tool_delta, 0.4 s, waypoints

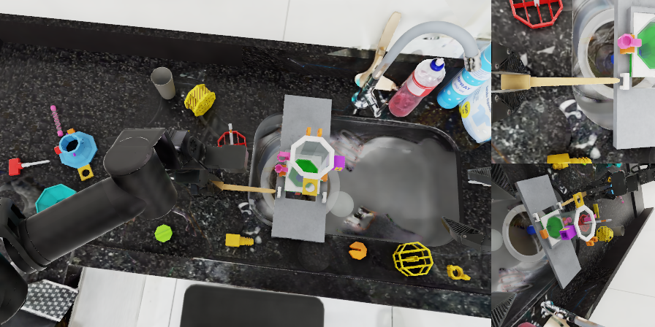R 379 673 157, -66 57 49, 59 -1 81, 102. L -72 848 222, 26 97 -3, -11 0 -99, 18. Camera 884, 0 95 31, 100 0 0

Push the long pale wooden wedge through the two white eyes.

R500500500500500500501 L509499503500500500484
